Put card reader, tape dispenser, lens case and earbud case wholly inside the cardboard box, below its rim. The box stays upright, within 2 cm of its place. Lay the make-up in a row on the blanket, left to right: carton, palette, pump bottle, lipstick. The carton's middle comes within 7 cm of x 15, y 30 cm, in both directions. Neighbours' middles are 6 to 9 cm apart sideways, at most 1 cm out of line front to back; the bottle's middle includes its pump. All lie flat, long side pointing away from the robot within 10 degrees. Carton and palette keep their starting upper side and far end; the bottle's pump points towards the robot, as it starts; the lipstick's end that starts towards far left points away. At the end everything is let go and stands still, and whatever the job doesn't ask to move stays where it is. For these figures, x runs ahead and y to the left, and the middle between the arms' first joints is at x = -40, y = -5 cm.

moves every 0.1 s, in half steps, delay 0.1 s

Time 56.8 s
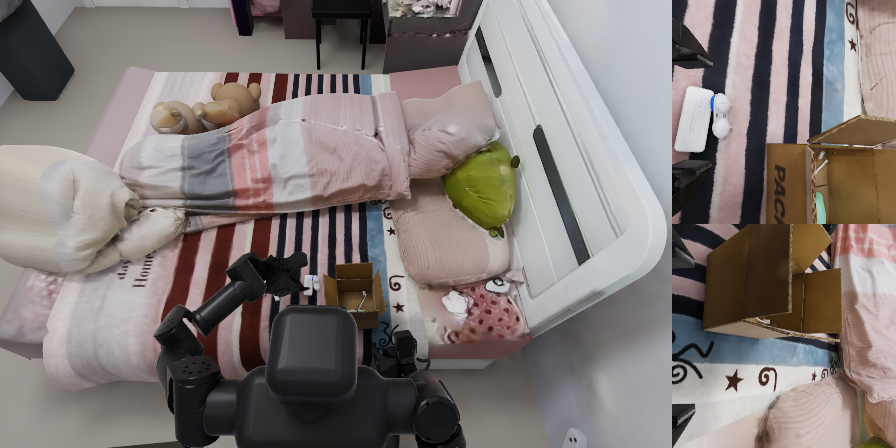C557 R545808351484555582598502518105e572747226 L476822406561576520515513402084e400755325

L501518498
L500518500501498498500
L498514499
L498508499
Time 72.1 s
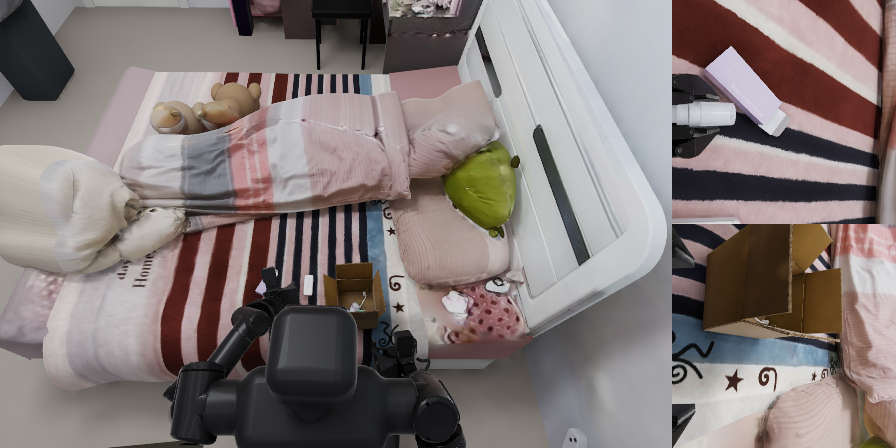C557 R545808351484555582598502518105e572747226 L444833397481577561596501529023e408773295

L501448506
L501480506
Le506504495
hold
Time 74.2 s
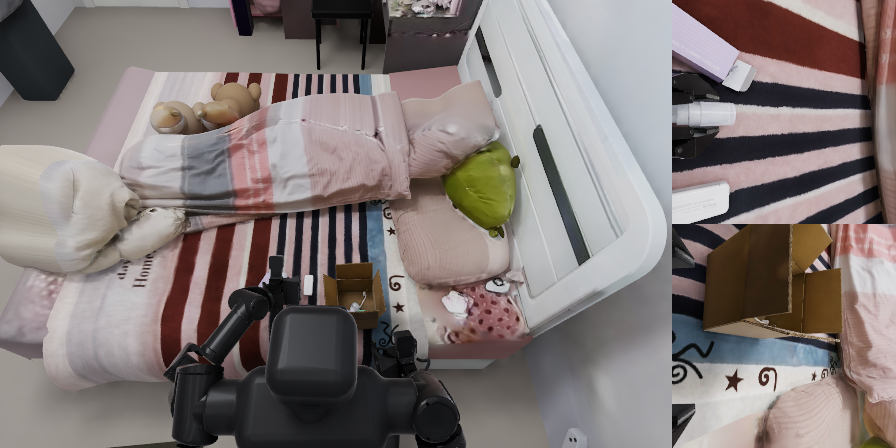C557 R545808351484555582598502518105e572747226 L452835409500577564600499501023e407769307

L500512500
L503512500
L500510500500502500516
L500504500500502500516
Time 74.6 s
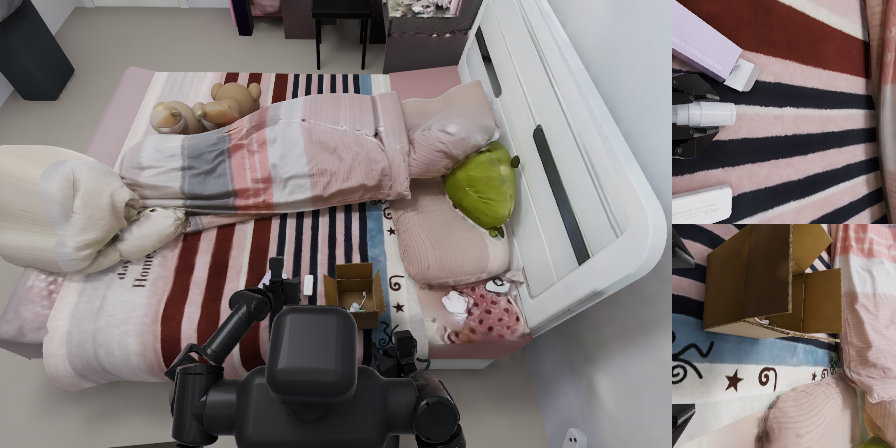C557 R545808351484555582598502518105e572747226 L452837409500577564600499500024e408769307

L497502500500500503513
hold
hold
hold
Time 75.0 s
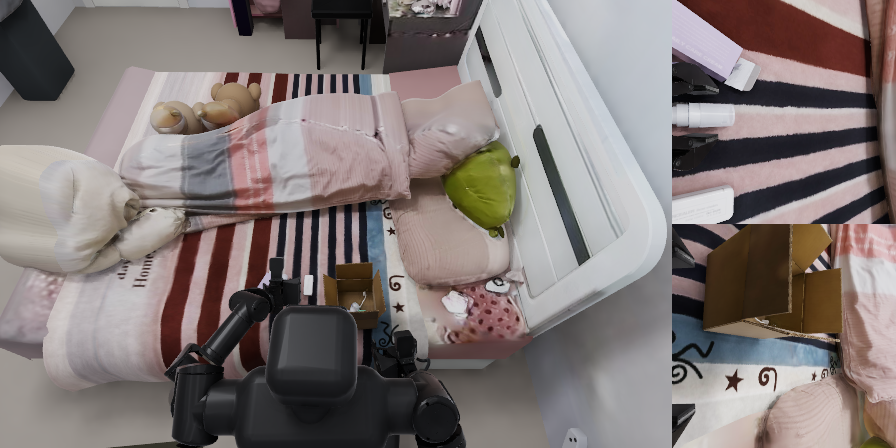C557 R545808351484555582598502518105e572747226 L452837409500576564600500500038e407769307

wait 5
L501474491497502500500
L501448481496504499500
L487440483490516500521
L470448483480526503521
L453460493478528506515
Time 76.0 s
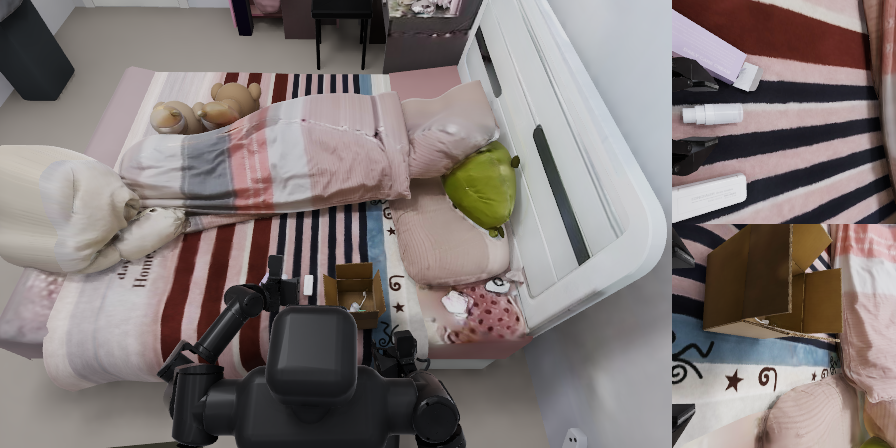C557 R545808351484555582598502518105e572747226 L450830405504582558600501492049e402766308

L453468501481528506500
L451484499481524506500
L458492497482520504500
L465494497485516504500
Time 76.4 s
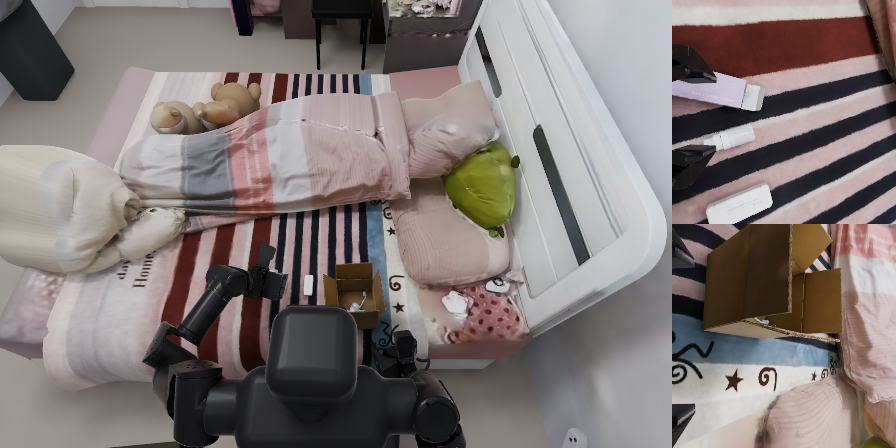C557 R545808351484555582598502518105e572747226 L441825404511589544596502473059e395758316

L478496499490510503500
L483502500493508503500
L485508497492510501500
L481508499490508503500
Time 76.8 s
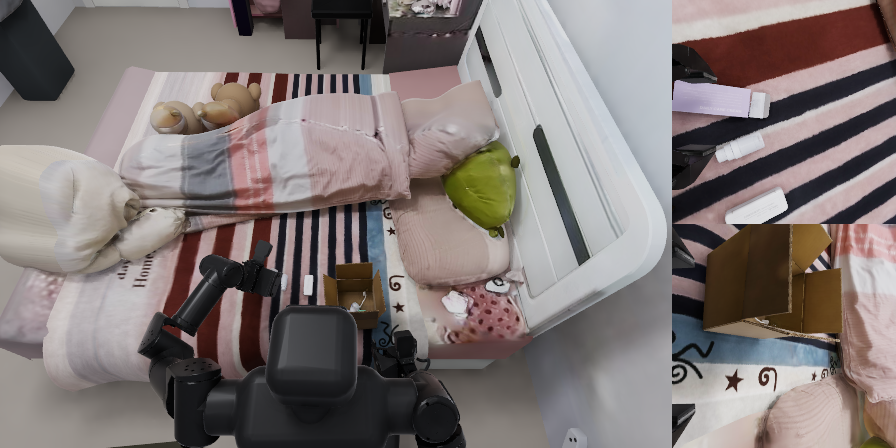C557 R545808351484555582598502518105e572747226 L437825404513592536593501465059e393753321

L483506500492508504500
L484506501493508503500
L484508498492508501500
L486506500493506503500
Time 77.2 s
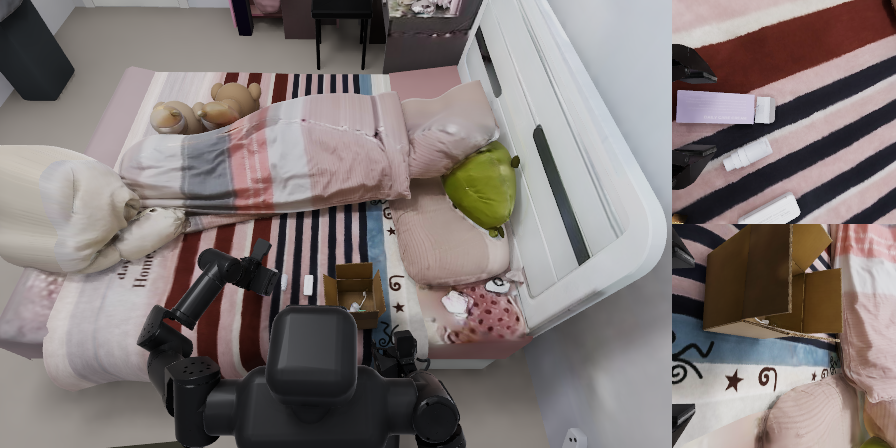C557 R545808351484555582598502518105e572747226 L435826404514594530591500459059e393750324

L491502499e493484510
Le492488504
L496502499
hold
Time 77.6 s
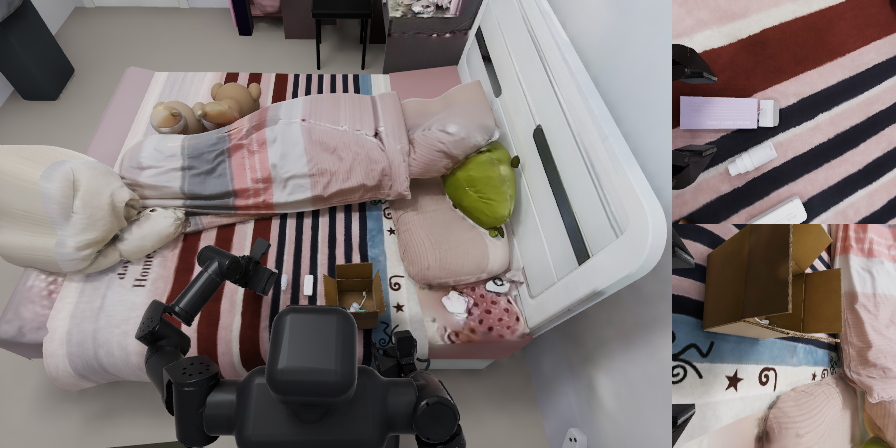C557 R545808351484555582598502518105e572747226 L433826404513595528590500457059e392747326

hold
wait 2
L504520505
L505542511
L506546509
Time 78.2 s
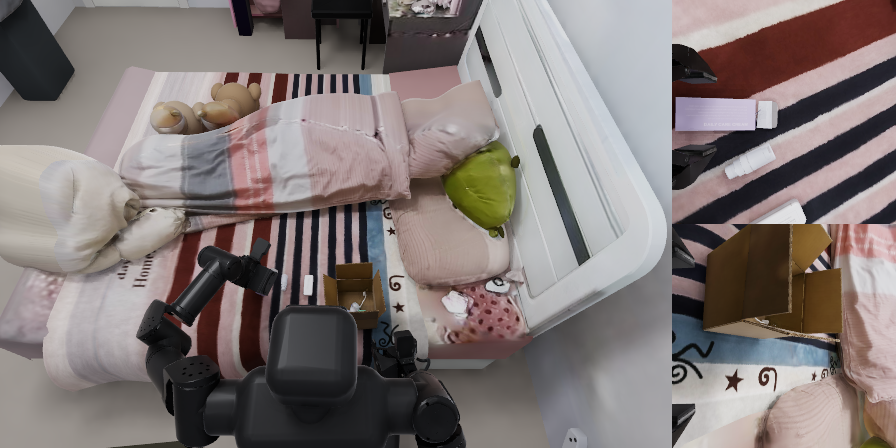C557 R545808351484555582598502518105e572747226 L433829405514595528590500457059e393748327

L504540508
L504528508
L503522507
L501516506
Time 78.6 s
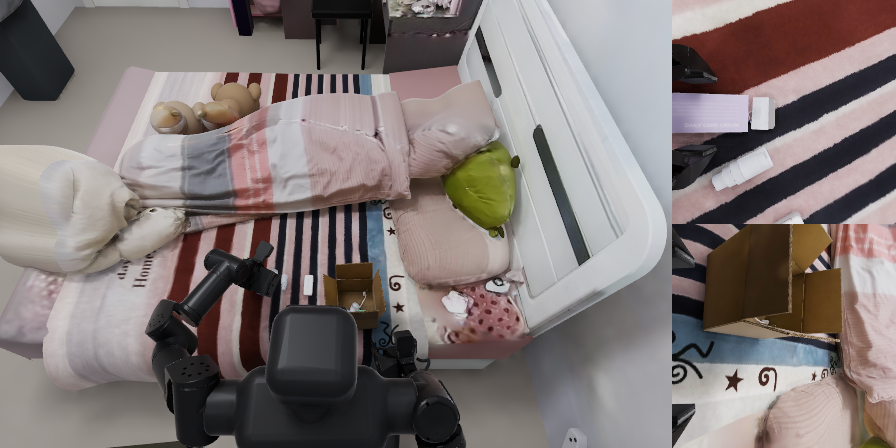C557 R545808351484555582598502518105e572747226 L435836406514595528590500457059e397749328

L500514503
L500510503
L502508504
L500504503500500500469
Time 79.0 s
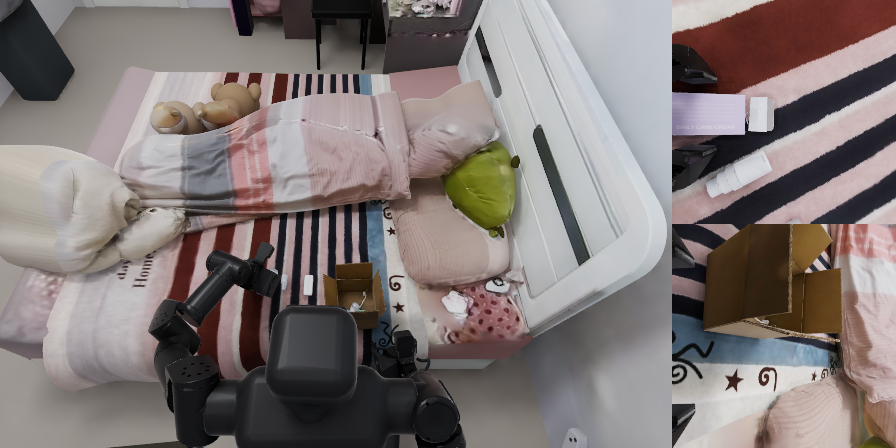C557 R545808351484555582598502518105e572747226 L435839407513595528590500457059e398750329

L502502501500500500469
L500500500500500500478
L502500501500500500492
L502500501500500500492
